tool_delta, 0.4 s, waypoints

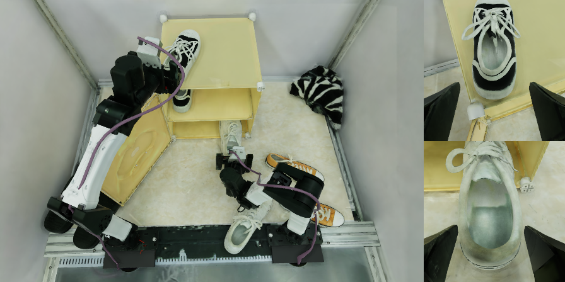R 86 929 427, 4 19 98, 100 -1 -4, 85. L -143 562 537, 30 21 93, 95 0 -31, 85. Camera 996, 0 88 47, 100 0 0

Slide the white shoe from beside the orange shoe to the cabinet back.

R490489496508501499501 L500500500500500500501
